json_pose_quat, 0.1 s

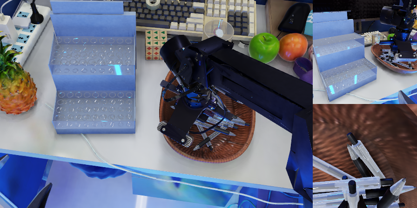R 416 -135 51, 21 -13 -97, 56 83 1, 9. L 216 185 186, 83 -55 -2, -55 -83 -1, 88. Camera -3 -1 724, 55 -5 -83, -4 -100 4
{"right": {"position": [0.416, -0.135, 0.051], "rotation": [0.121, 0.291, 0.948, -0.034], "gripper": 0.009}, "left": {"position": [0.216, 0.185, 0.186], "rotation": [0.201, 0.682, -0.209, 0.671], "gripper": 0.088}}

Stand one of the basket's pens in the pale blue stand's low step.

{"right": {"position": [0.416, -0.135, 0.069], "rotation": [0.121, 0.294, 0.948, -0.033], "gripper": 0.000}}
